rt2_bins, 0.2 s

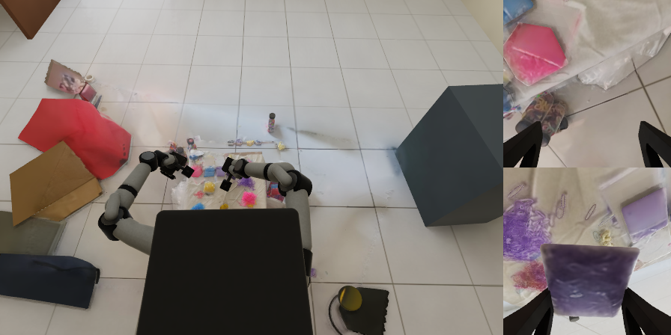R 507 49 312, 43 6 -90, 37 90 24, 48. L 489 310 331, 13 -8 -99, -85 51 -15, 68. Camera -154 -15 1420, 52 -1 -85, -1 -100 1

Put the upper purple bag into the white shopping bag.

0 125 101 133 150 135 73 150 128 128 128 128 128 128 60
